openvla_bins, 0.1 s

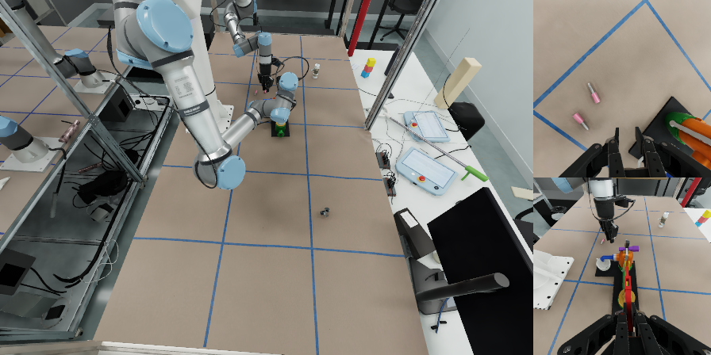R 86 -377 1235, -1 5 100, 100 0 1, 12. L -5 -591 1520, 2 68 74, 66 55 -52, 33. Camera 1009, 1 -56 -83

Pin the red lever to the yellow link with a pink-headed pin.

128 128 128 128 128 128 0 126 121 136 144 122 111 97
